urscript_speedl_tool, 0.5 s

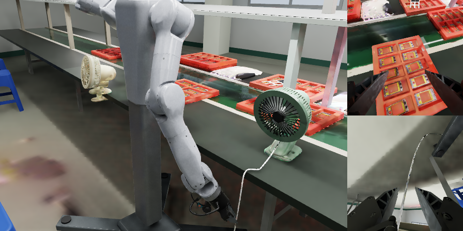R 240 813 872, 63 78 2, -3 0 100, 35. L -25 381 1646, 53 83 20, 38 -2 -93, 83. Camera 577, 0 40 92, 100 0 0

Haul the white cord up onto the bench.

speedl(in_tool([-0.001, 0.001, 0.014, 0.00, 0.00, 0.00]), a=5) # right
rq_move(150) # right
speedl(in_tool([0.000, 0.000, 0.000, 0.00, 0.00, 0.00]), a=5) # left
rq_move(0) # left
